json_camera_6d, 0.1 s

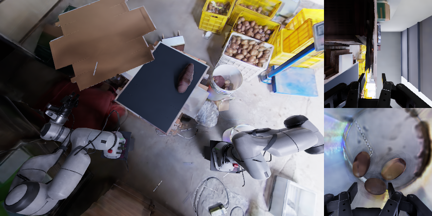R 787 388 1315, -14 40 91, 99 5 13, 68. L -651 -100 928, 44 -87 20, -4 -24 -97, 40. Camera 1466, -4 -27 -96
{"right": {"position": [0.787, 0.388, 1.315], "rotation": [-0.010, -0.917, 0.399, 0.991, 0.045, 0.130], "gripper": 0.068}, "left": {"position": [-0.651, -0.100, 0.928], "rotation": [-0.896, -0.422, 0.139, -0.039, -0.238, -0.971], "gripper": 0.040}}

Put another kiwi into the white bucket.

{"right": {"position": [0.785, 0.371, 1.258], "rotation": [-0.013, -0.918, 0.396, 0.991, 0.043, 0.131], "gripper": 0.069}, "left": {"position": [-0.650, -0.100, 0.928], "rotation": [-0.896, -0.423, 0.139, -0.037, -0.239, -0.970], "gripper": 0.040}}
